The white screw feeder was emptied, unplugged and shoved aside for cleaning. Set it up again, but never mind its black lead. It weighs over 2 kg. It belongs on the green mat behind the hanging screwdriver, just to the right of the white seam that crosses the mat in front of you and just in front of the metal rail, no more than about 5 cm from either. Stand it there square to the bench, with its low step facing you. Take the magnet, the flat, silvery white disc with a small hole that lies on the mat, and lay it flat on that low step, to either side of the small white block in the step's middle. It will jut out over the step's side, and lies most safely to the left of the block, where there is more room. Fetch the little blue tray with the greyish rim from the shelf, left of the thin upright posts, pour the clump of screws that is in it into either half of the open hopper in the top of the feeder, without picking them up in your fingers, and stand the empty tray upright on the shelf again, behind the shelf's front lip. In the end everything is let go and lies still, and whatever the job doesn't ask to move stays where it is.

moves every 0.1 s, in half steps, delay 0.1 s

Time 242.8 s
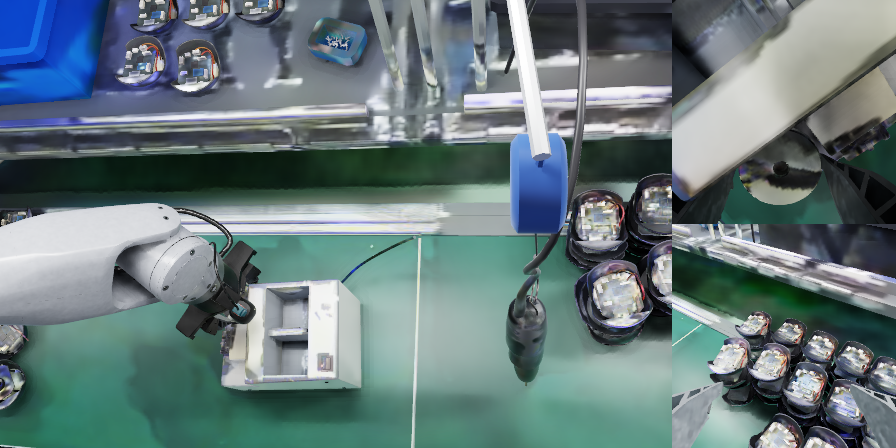C567 R575672271466556576591498542082e548630163 L411724298500600499441499419055e358609272

L500502503501498499508
hold
hold
hold
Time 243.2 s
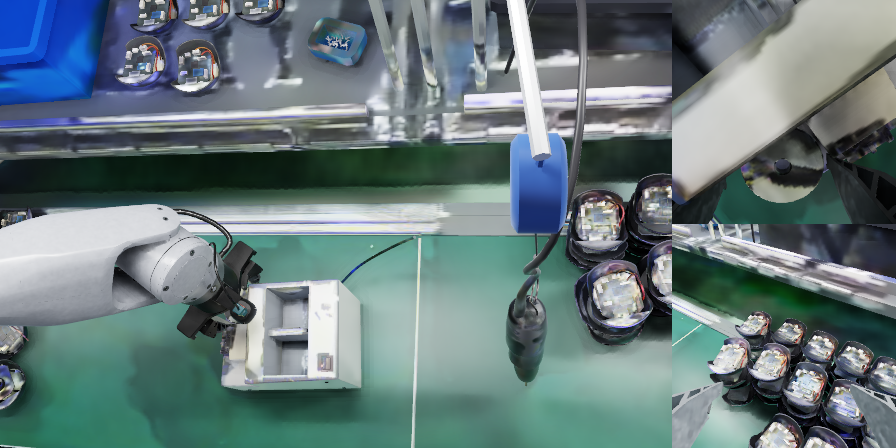C567 R575672271466556576591498542082e548630163 L411724298500600500442500419063e357609272

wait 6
L500480500
L500460500
L501428501
L501408501
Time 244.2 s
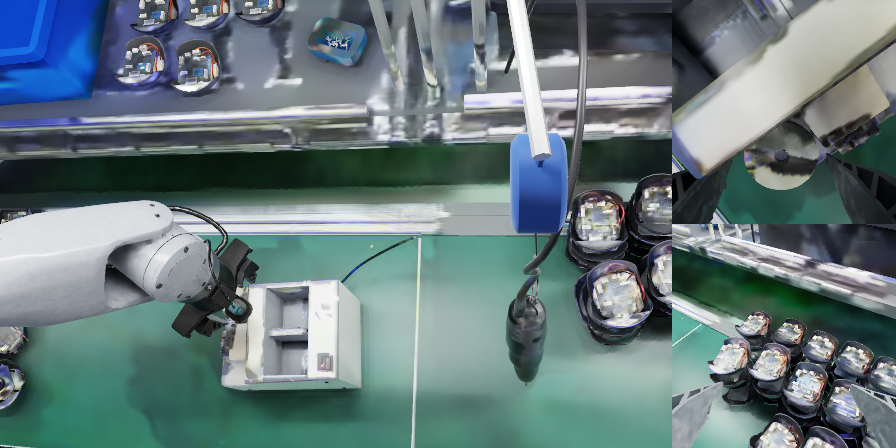C567 R575672271466556576591498542082e548630163 L411716298500600499442499419063e356606269

L510408499503514500500
L519416491503524500500
L533442474500530500469
L547464462501534499469e511486500
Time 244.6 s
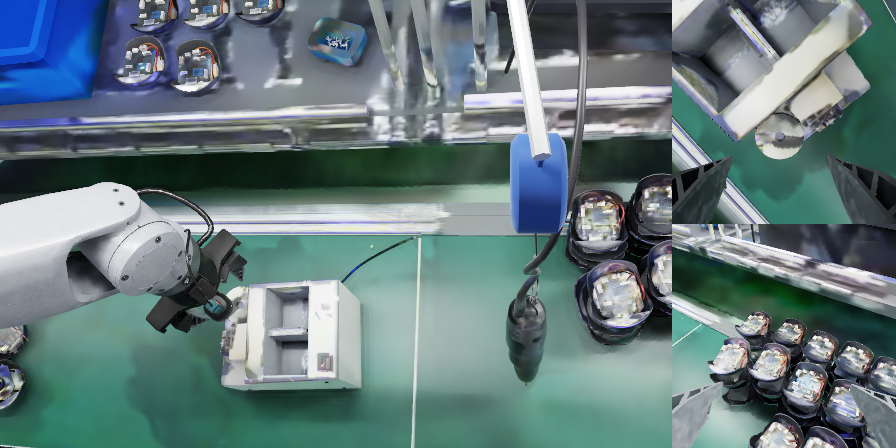C567 R575672271466556576591498542082e548630163 L414700295500600500431500428050e355599264

L537480463500526500482e510494505
L538488462500524500500
L547492454499528501500
L548492452499528501500
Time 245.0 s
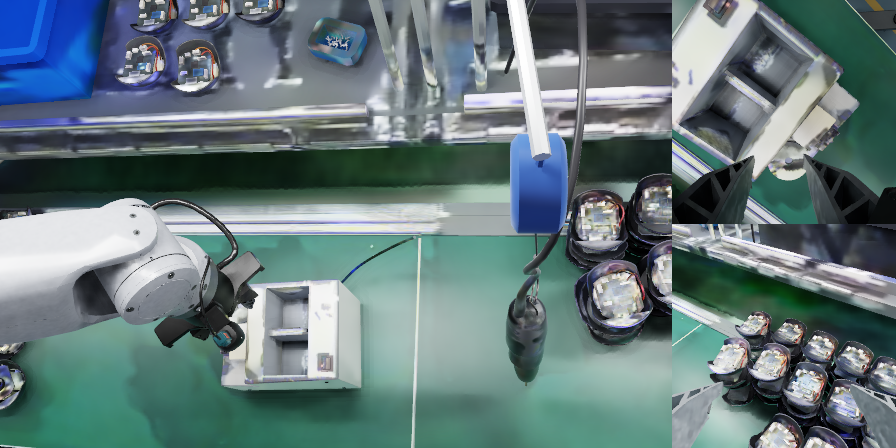C567 R575672271466556576591498542082e548630163 L422697288500600500420500440032e358597265

L545496455500526500500
L541500459500524500500
L534500466499520501500
L526500473499516501500
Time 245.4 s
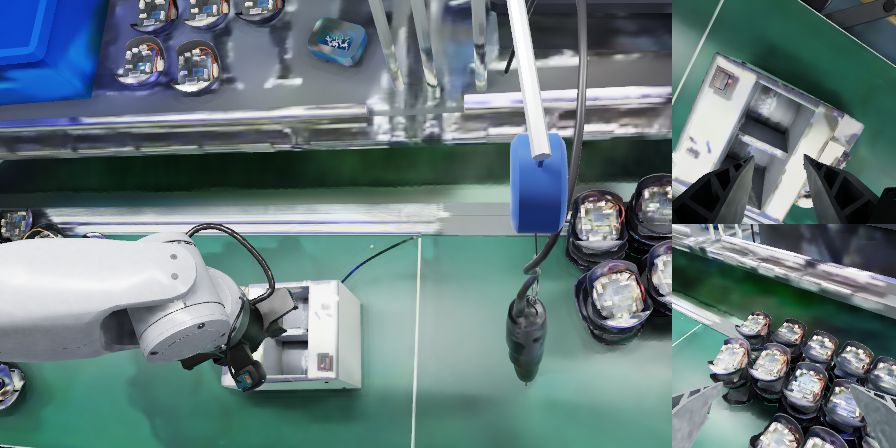C567 R575672271466556576591498542082e548630163 L431696279500600500410500457032e365594268

L519500479500512500500
L516502482500512500500
L515502484500514500500
L512500486499514501500e508506509
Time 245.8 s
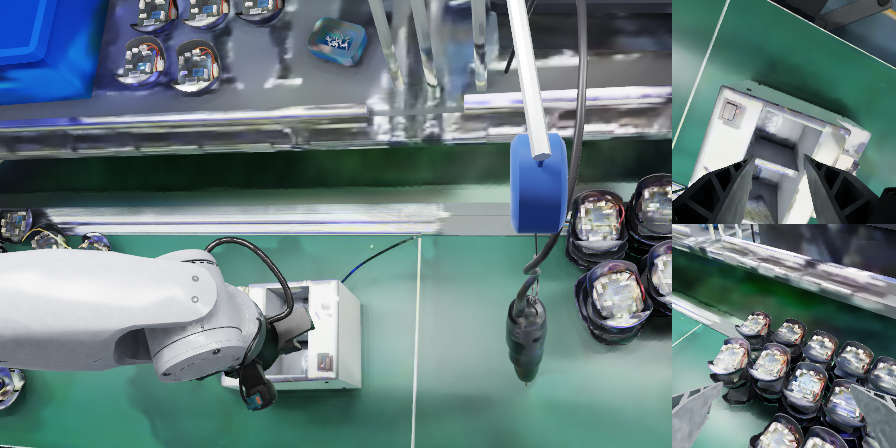C567 R575672271466556576591498542082e548630163 L435697276500600500406500465032e368594270

L510500488499512501500e507506507
L512500489500510500500
L510500490500510500500
L510500490500510500500
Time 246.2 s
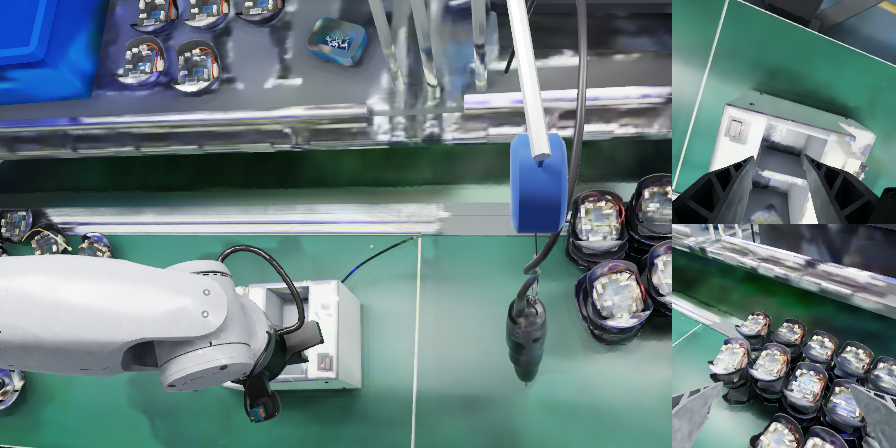C567 R575672271466556576591498542082e548630163 L437696274500600500404500472032e370594271

L506500495500506500500
L502500496500534500500
L500502497500562500500
L496500498500580503500
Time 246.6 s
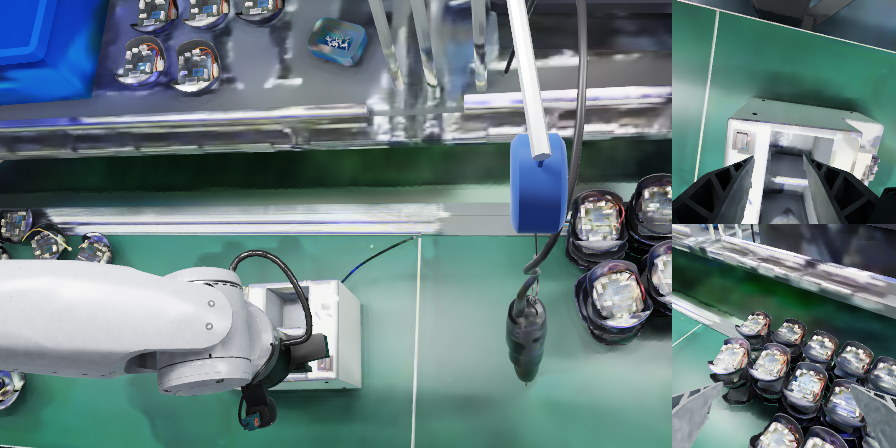C567 R575672271466556576591498542082e548630163 L439696273501600500400501498032e370594272

L494500500500590503500
L496500501500596503500e483524508
L499500499500598500500e477536513
L502502496499596499500
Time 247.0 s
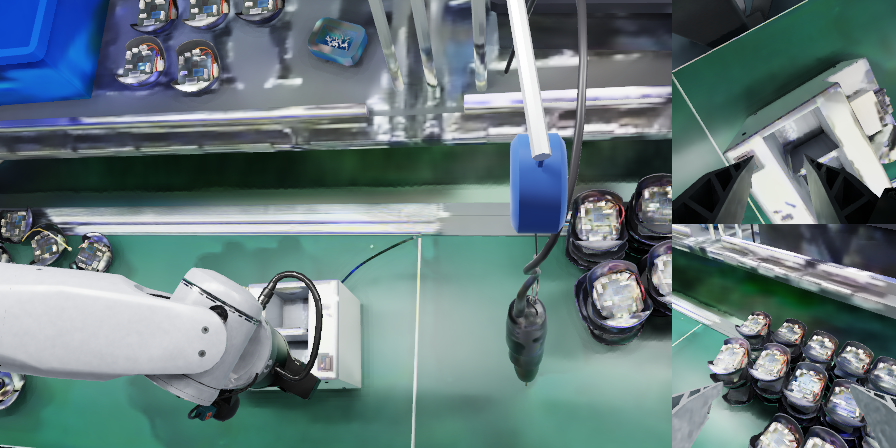C567 R575672271466556576591498542082e548630163 L438696273499600501419499558032e369596272

L502502496497594500500
L500500497497584500500
L502500496497574500500
L497500500500556503500
